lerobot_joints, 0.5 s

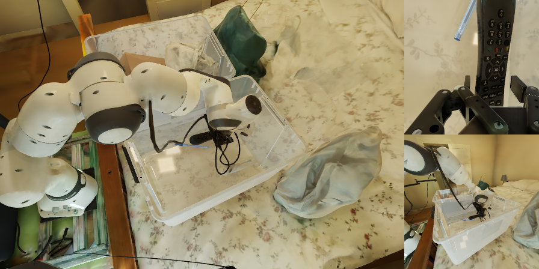R joints -1 44 7 -98 14 128 -13, 600 113 -62, -24 25 -94, -12 95 28, 62. Camera 401 -362 908, 12 45 -89, 97 -26 0
{"j1.pos": -0.8, "j2.pos": 43.8, "j3.pos": 7.2, "j4.pos": -98.2, "j5.pos": 14.2, "j6.pos": 128.3, "j7.pos": -12.8, "grip.pos": 71}

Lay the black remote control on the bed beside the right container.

{"j1.pos": -0.4, "j2.pos": 43.7, "j3.pos": 6.9, "j4.pos": -98.4, "j5.pos": 14.2, "j6.pos": 128.4, "j7.pos": -12.0, "grip.pos": 21}
